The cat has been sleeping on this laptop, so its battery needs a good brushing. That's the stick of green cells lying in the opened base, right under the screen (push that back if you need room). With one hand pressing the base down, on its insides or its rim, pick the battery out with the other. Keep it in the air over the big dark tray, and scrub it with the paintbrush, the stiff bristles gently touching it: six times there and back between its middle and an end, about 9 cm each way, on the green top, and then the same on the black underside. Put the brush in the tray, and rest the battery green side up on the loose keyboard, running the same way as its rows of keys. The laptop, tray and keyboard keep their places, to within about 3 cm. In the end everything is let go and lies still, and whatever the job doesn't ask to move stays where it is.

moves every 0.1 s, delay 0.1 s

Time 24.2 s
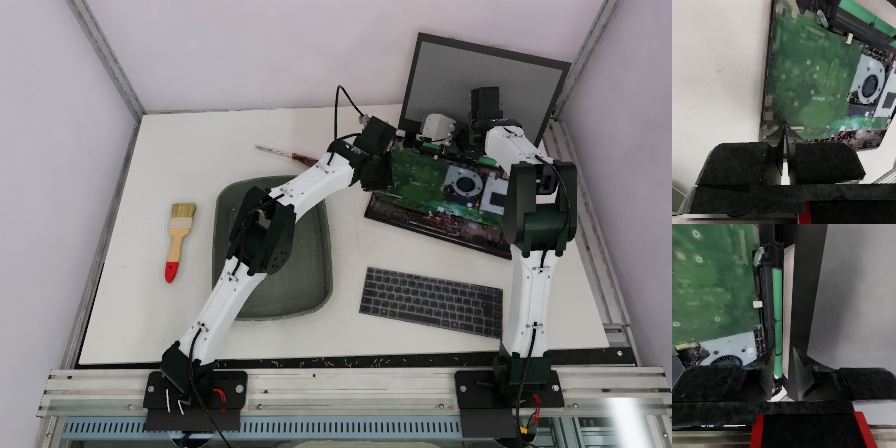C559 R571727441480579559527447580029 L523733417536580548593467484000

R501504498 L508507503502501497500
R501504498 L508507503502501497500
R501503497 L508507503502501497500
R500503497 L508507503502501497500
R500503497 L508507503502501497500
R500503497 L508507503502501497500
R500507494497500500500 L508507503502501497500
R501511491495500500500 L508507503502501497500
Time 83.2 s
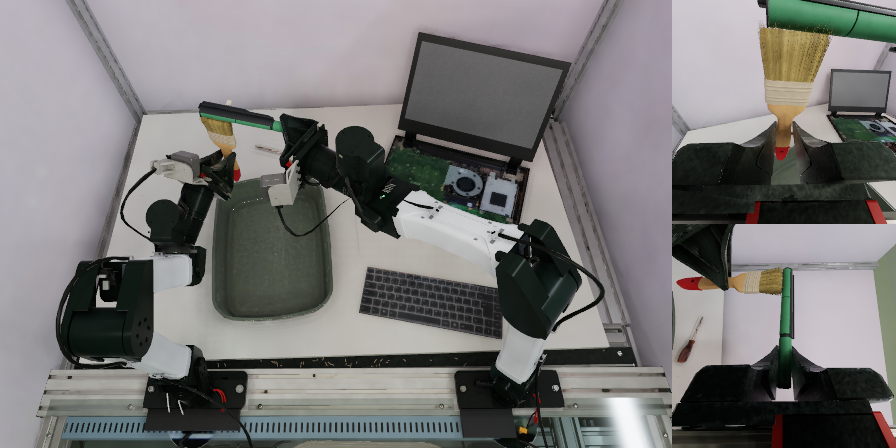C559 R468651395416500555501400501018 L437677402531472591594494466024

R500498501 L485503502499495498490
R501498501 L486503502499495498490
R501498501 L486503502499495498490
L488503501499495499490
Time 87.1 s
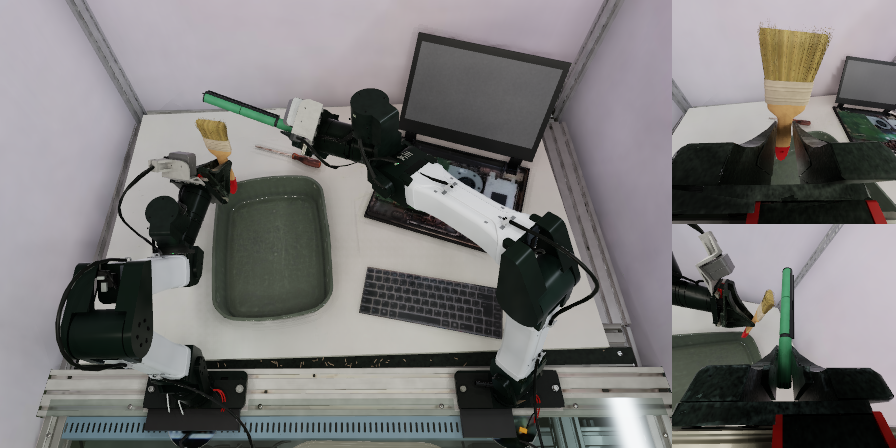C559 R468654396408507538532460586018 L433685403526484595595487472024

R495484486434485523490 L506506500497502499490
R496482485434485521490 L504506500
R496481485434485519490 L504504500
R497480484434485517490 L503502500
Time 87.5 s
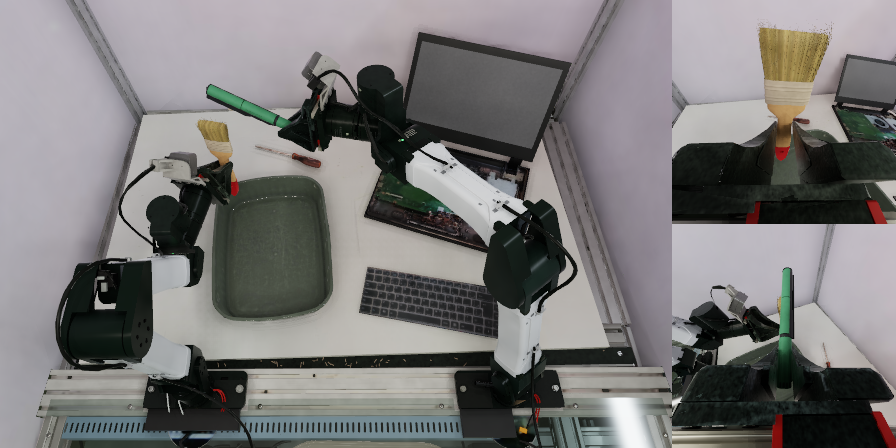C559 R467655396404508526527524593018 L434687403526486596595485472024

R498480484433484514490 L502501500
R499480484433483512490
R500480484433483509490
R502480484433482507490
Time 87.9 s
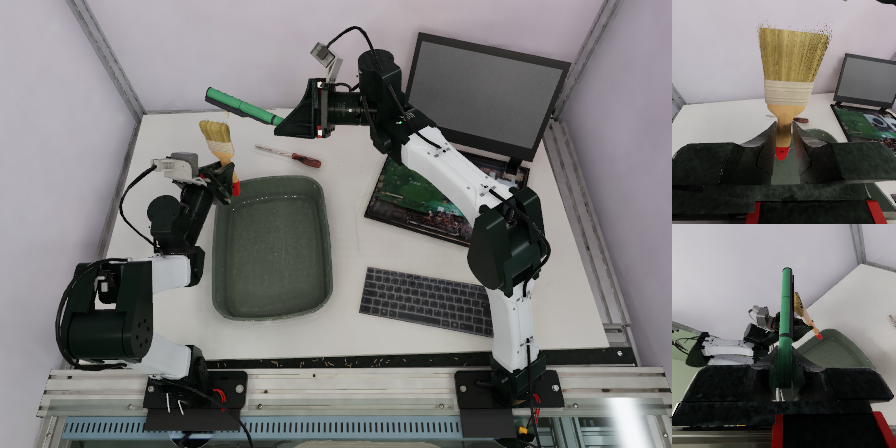C559 R466654395401507511513578561018 L434687403527487595595485471024

R503480484435482503490
R504479485437482501490
R505480486455485501490
R507481487472489501490
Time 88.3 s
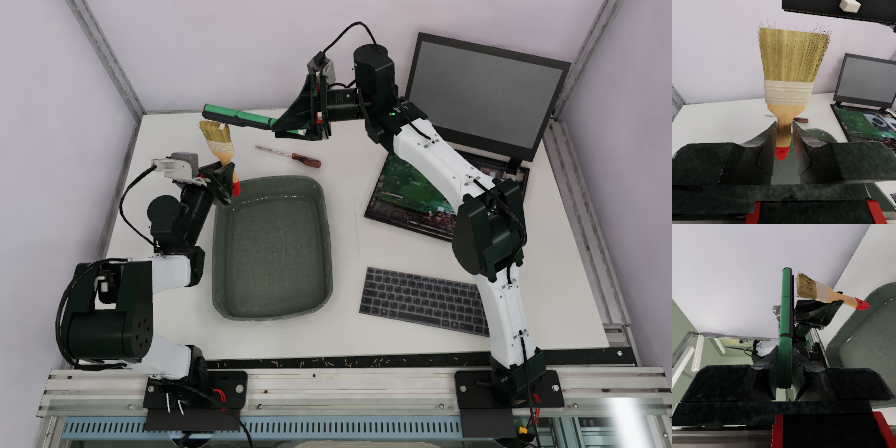C559 R465654394400507495506600507018 L434687403527487595595485471024

R507482489487493501490
R507481491495495502490
R506483494499496502490
R506483494501496502490
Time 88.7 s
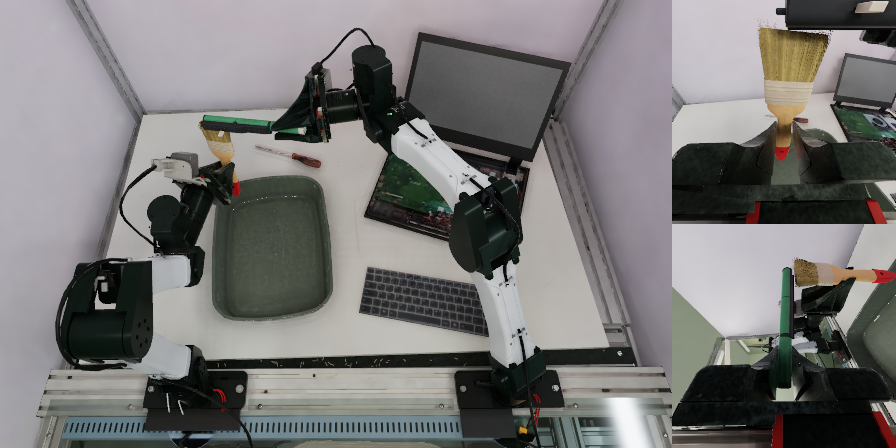C559 R465653393401507491507600493018 L434687403527487595595485471024

R506484495503497503490
R504488496503498502490
R502496498
R501497498
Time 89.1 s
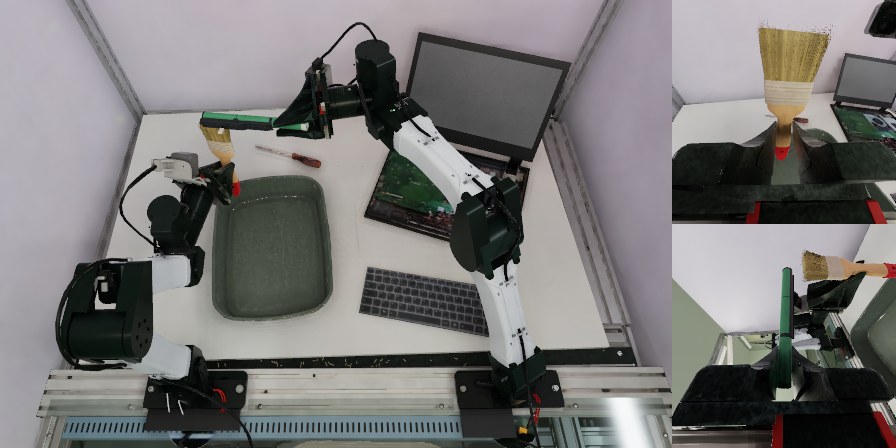C559 R466650392401505488505600494018 L434687403527487595595485471024

R500497499
R500497500
R500498500
R500497500
R500497500
R500498500
R500498500
R500498500
R500498500
R500498500
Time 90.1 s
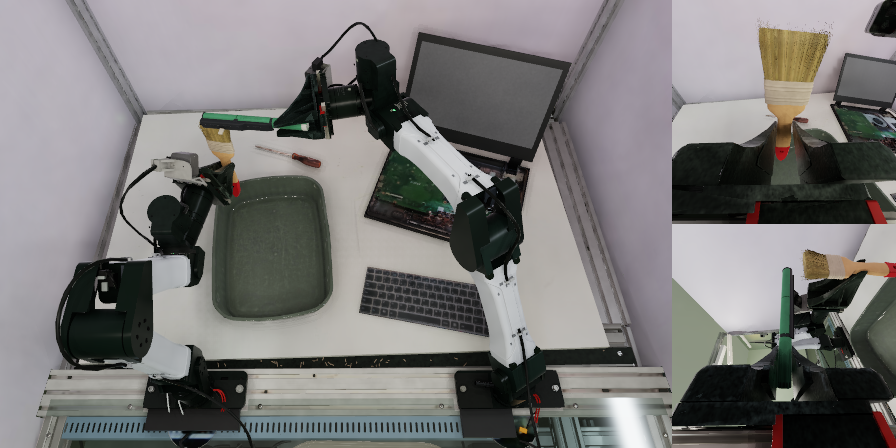C559 R466650392401505488505600495018 L434687403527487595595485471024

R500498499 L497494499504499500490
R500498499 L495488498507498501490
R500498499 L494486495509497501490
R500498499 L493486492510497501490
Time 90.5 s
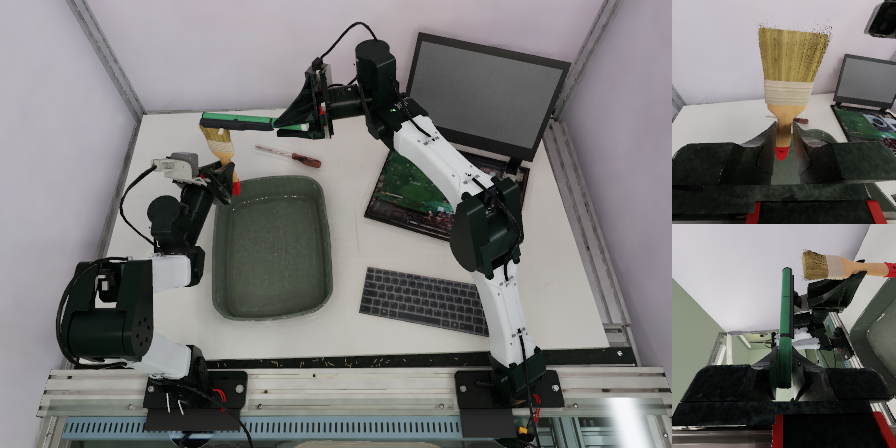C559 R466650392401505488505600495018 L434686403527484595595486471024

R500498499 L492490491509497500490
R500498499 L491492492507496500490
R500498499 L491493494506496500490
R500498499 L491494496504496500490
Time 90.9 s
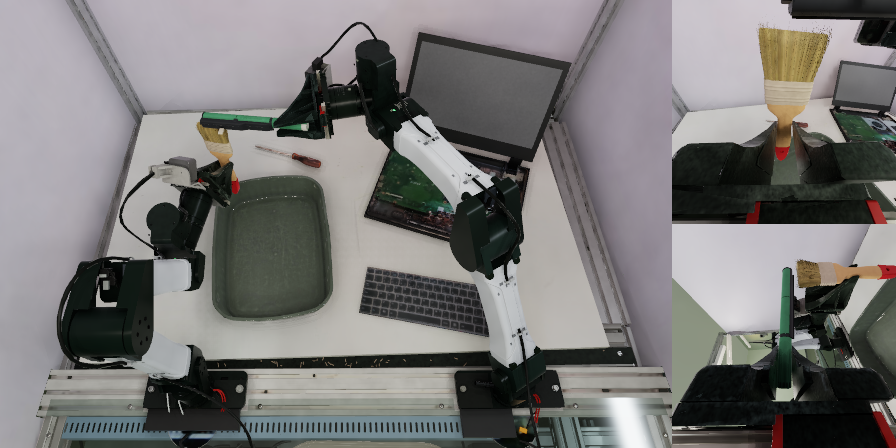C559 R466650392401505488505600495018 L434684401527479594595487470024

R500498499 L492493498504497500490
R500498499 L492492500504497500490
R500498499 L492490501504497500490
R500498499 L492488502504497500490
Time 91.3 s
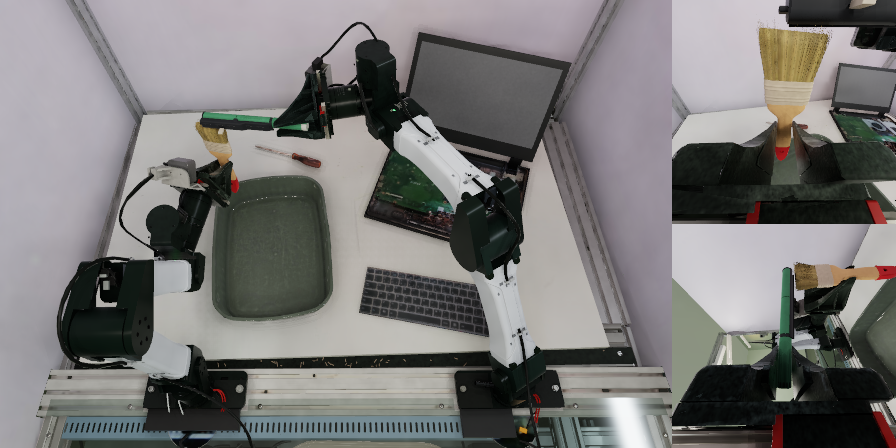C559 R466650392401505488505600495018 L434683400527477594595488470024

R501498499 L492488503504497500490
R501498499 L492486503505497500490
R500498499 L492486503505497500490
L492486503505497500490
L491486503505497500490
L491486503505497500490
L492488503504497500490
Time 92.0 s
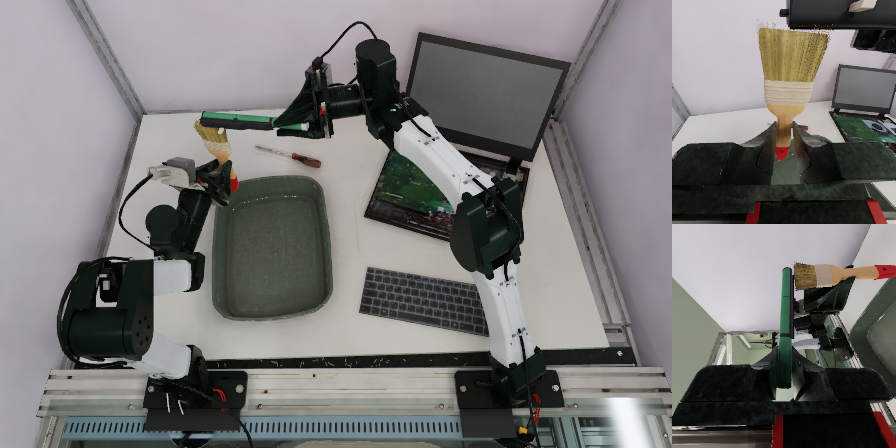C559 R466650392401505488505600496018 L434682401526476593595488470024

L495491502503497500490
R500502500 L497494501
R499504501 L498497500
R499505501 L499497500
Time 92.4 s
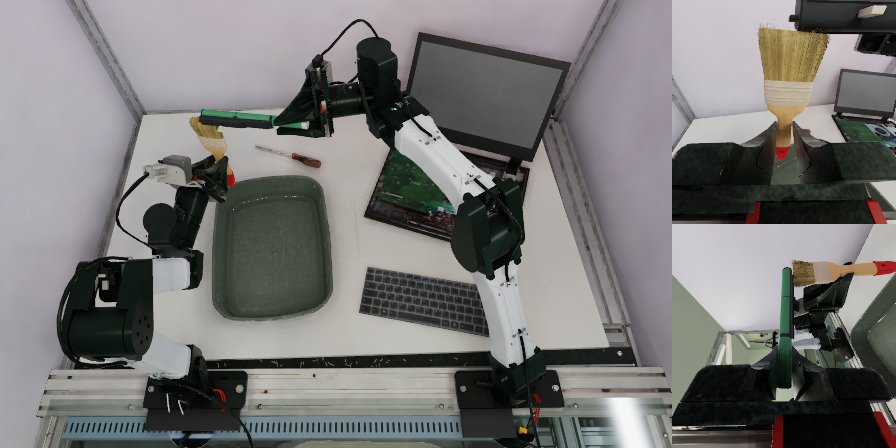C559 R467648391401504488504600497018 L432680401525474593595489472024

R499505501 L499498500
R500504501 L500498500
R500505501 L501498500
R500505501 L501498500
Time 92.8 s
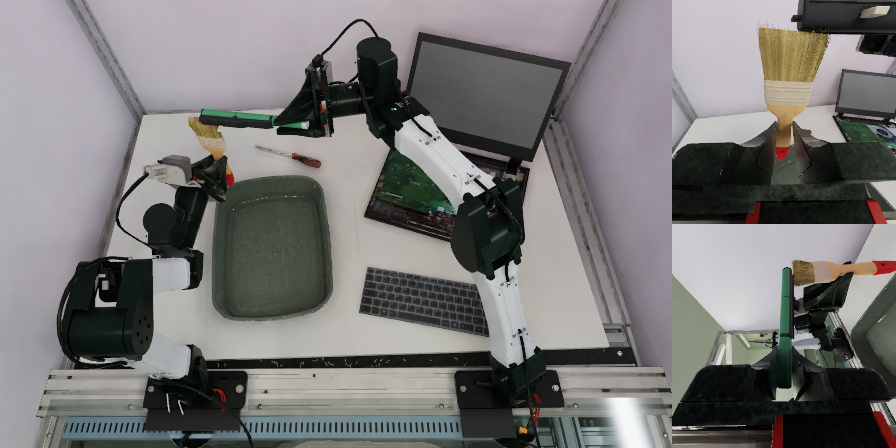C559 R467648391401504488504600497018 L432680401524474594596489473024

R499505501 L501498499
R499505501 L501498499
R499505501 L502498499
R499504501 L502499499
R500504501 L502499499
R500504501
R500504501 L514498498500504500490
R500504501 L527498496500508501490
R500504501 L552498490501515501490
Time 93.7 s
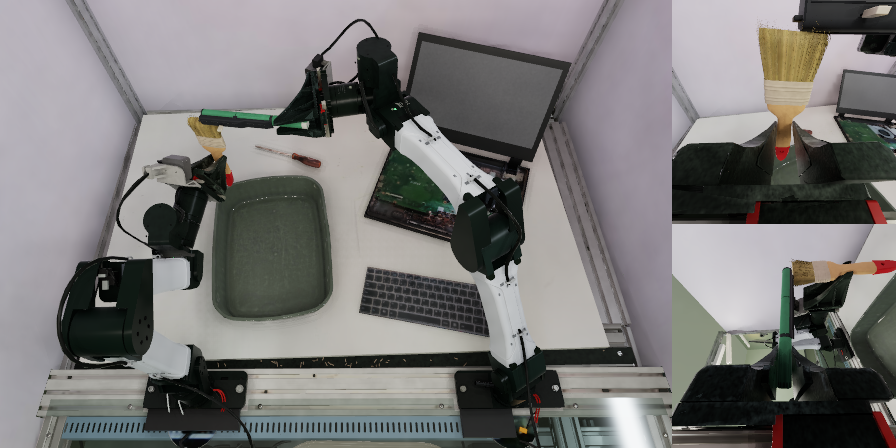C559 R467648391401504488504600497018 L433680401523474594596489473024

R500504501 L571498485501521501490
R499504501 L568499483500520501490
R499503501 L556500484500517501490
R499503501 L518502494499506501490
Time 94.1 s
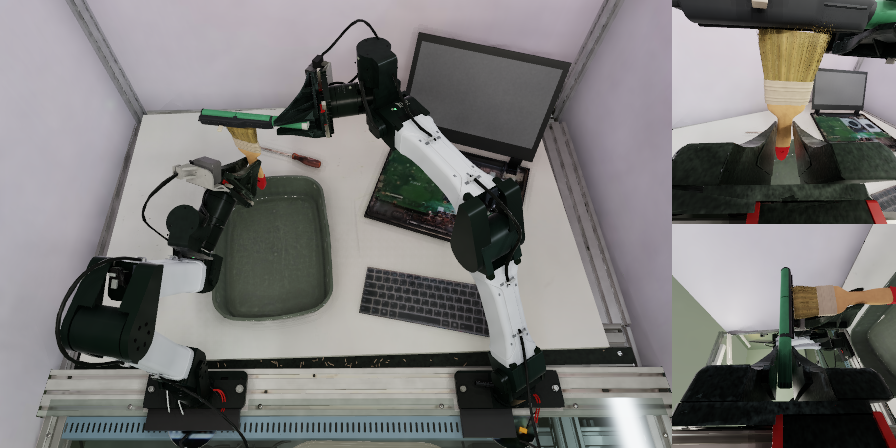C559 R467649391401504488505600496018 L455679397542472586588489453024

R499503501 L488503504499498501490
R500503501 L455504512498489501490
R499503501 L431504517498482501490
R500503501 L431504514498482501490
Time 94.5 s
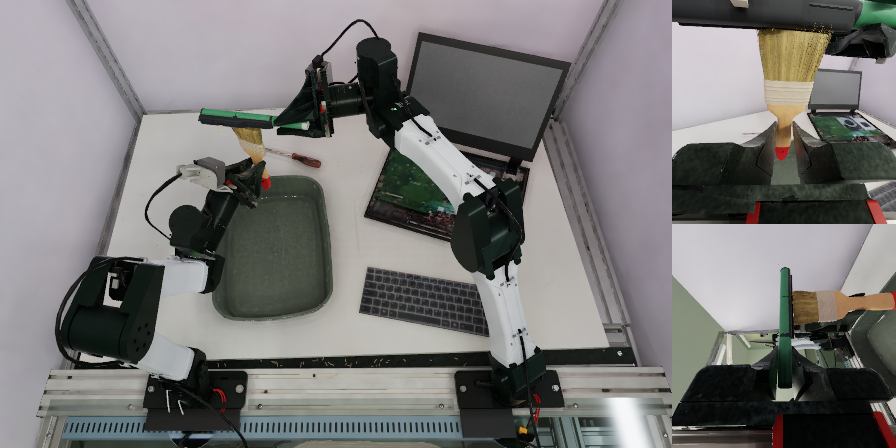C559 R467648391401504488505600496018 L449679398538472588590489458024

R500502501 L443504509498485501490
R500503500 L483503502499496501490
R500502501 L514503498499505501490
R500502500 L547502491499514501490
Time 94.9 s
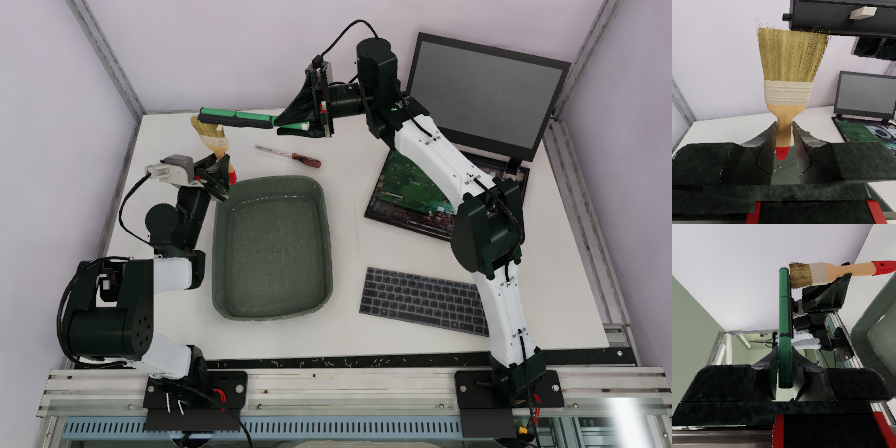C559 R467649391401504488505600497018 L434679401524472593595489472024

L570502485499520501490
L570503483499521501490
L557503483499517501490
L517503494499506501490
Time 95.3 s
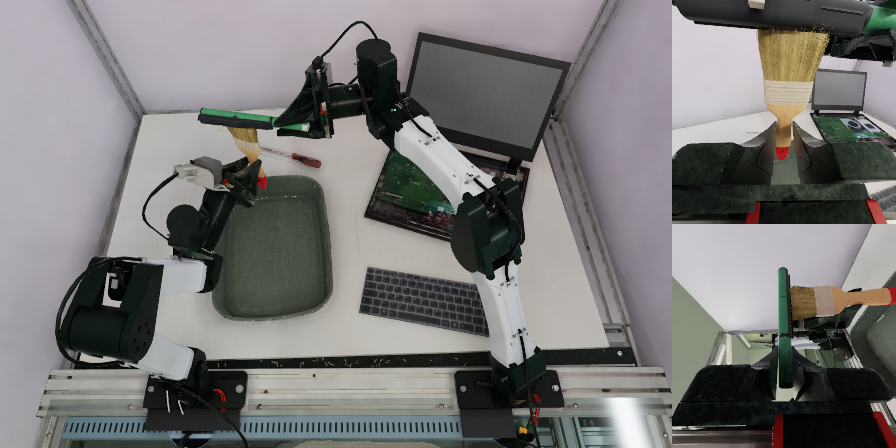C559 R467649391401504488505600496018 L455679397542472586588489453024

L488504504498498501490
L455504512498489501490
L431504517498482501490
L432504514498482501490
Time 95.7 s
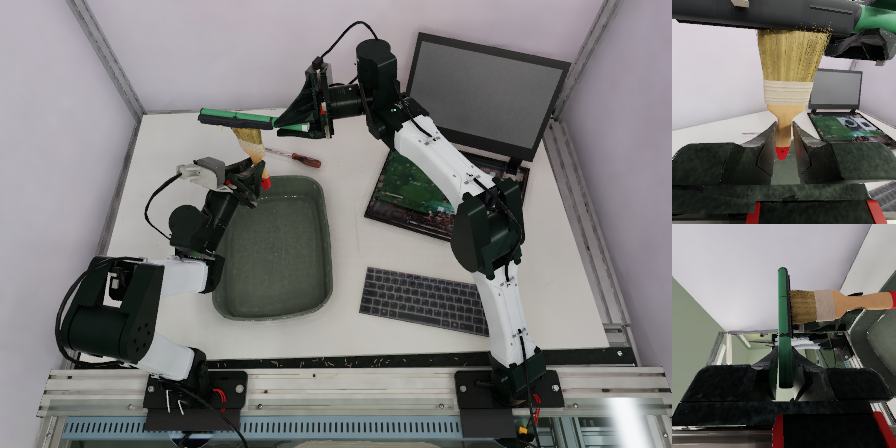C559 R467649391401504488505600496018 L446679399535472589591489461024

L444504509499486501490
L484503502499497501490
L513502497499505501490
L547503491499514501490
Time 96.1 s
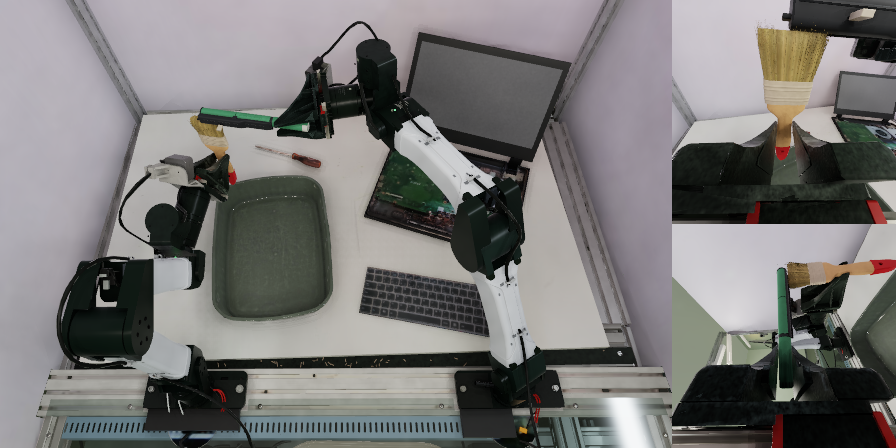C559 R467649391401505488505600496018 L434679401524472593595489472024

L570503485499520501490
L571503483499521501490
L557503483499517501490
L517504494498506501490
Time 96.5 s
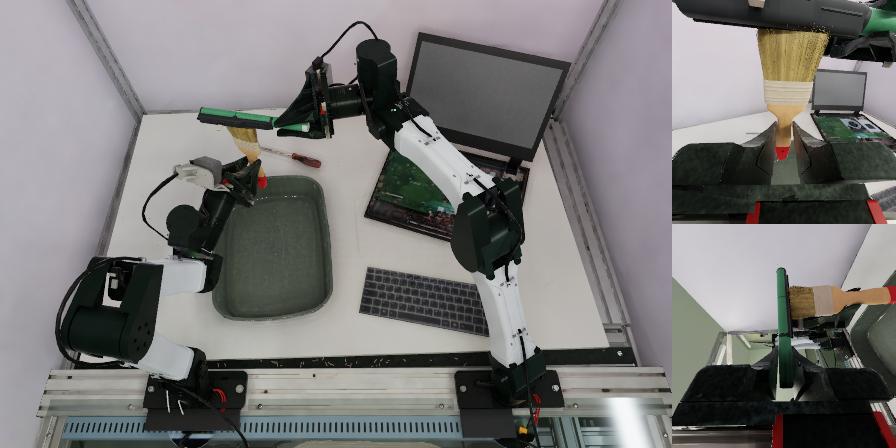C559 R467649391401505488505600495018 L455678397542472586588490453024

L488505504498498501490
L455505512498489501490
L432505516498483501490
L432505514498482500490
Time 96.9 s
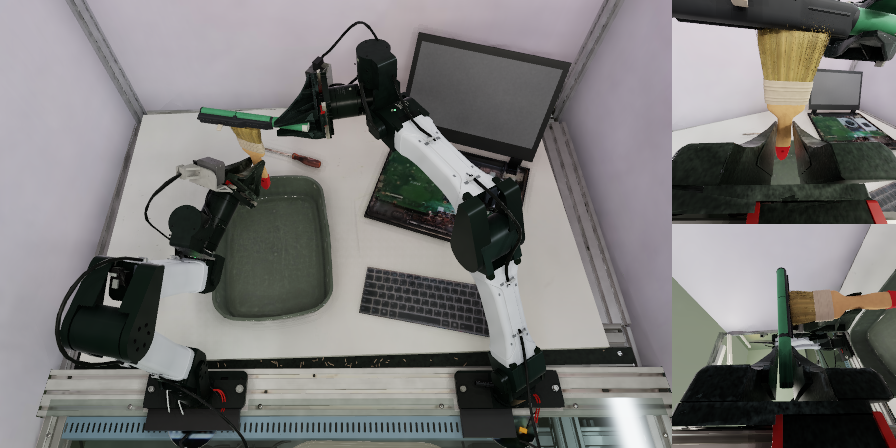C559 R467649391401505488505600496018 L446679399535472589591490461024

L444505509498486500490
L484504502498497500490
L513504498498505500490
L547504491498514500490
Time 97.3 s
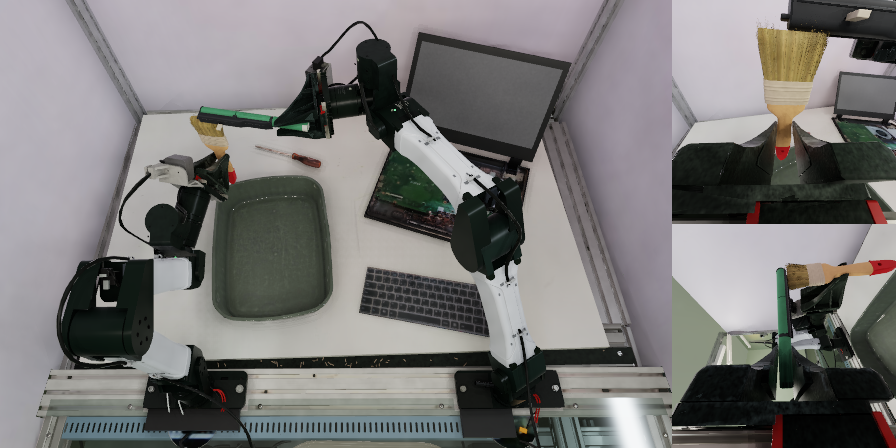C559 R467649391401504488505600496018 L434678401524472593595490472024

L570504486498520500490
L571504483498521501490
L557504483498518501490
L517504494498507501490
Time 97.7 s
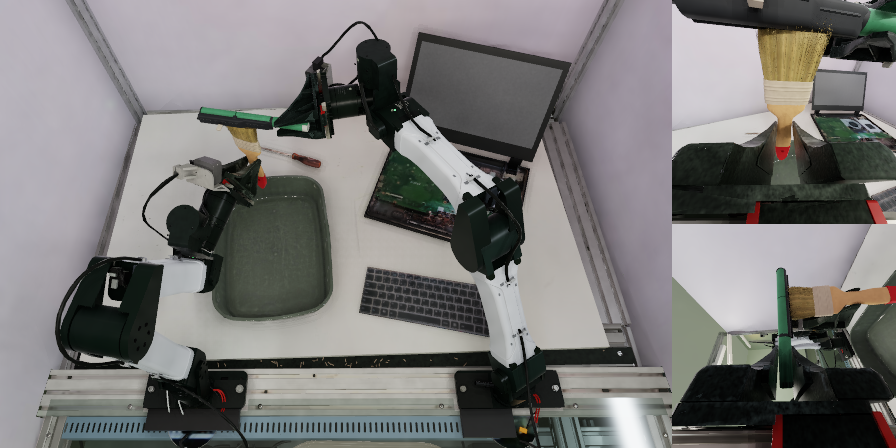C559 R467649391401505488505600495018 L455678397542472586588490454024

L488505504498498501490
L456505511498489501490
L433505516498483500490
L432505514498483500490
